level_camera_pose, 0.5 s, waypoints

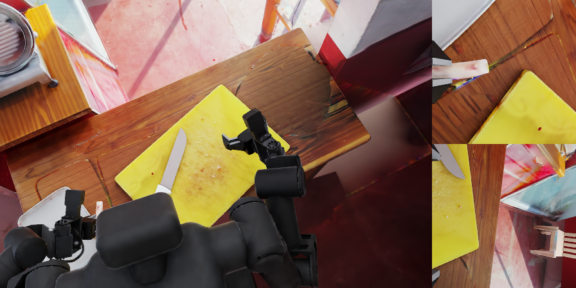R 63 1134 461, -49 56 67, 81 0 58, 107. L -389 1276 187, 14 91 38, 99 -11 -11, 15. Camera 1370, 0 94 33, 100 0 0
R516783365451556567581500558107 L403819297514591538599489489015

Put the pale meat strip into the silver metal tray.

L380823291516591537598490483013
